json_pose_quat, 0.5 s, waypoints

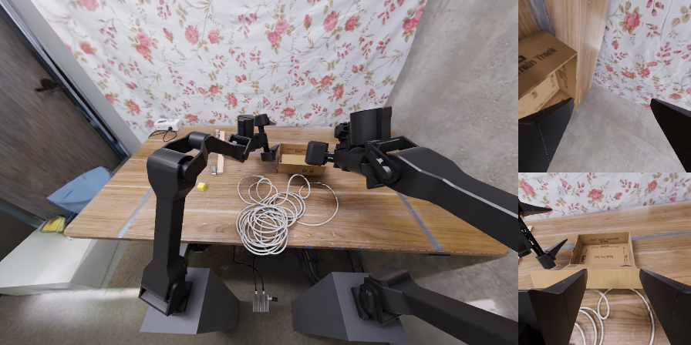R 337 -179 223, 83 4 -56, -3 -99 -12, 57. L 546 -25 153, 71 -67 -21, 46 22 86, 85. Camera -48 24 543, 69 3 -72, 3 -100 -1
{"right": {"position": [0.337, -0.179, 0.223], "rotation": [0.045, -0.882, 0.041, -0.467], "gripper": 0.057}, "left": {"position": [0.546, -0.025, 0.153], "rotation": [0.619, 0.619, 0.474, 0.098], "gripper": 0.085}}

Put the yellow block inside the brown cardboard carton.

{"right": {"position": [0.333, -0.178, 0.231], "rotation": [0.043, -0.882, 0.045, -0.466], "gripper": 0.066}, "left": {"position": [0.546, -0.019, 0.164], "rotation": [0.624, 0.615, 0.470, 0.103], "gripper": 0.086}}
